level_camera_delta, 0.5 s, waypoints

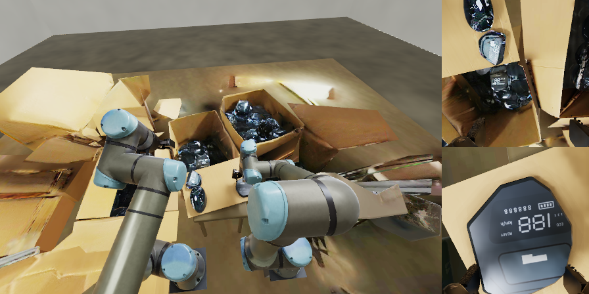R 113 909 531, 0 100 1, -100 0 7, 87. L -274 543 476, -4 87 48, -100 0 -8, 87. Camera 1306, -2 75 66, 100 3 0

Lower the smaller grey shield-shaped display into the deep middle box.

R500509499500500500499 L500500500500500500501
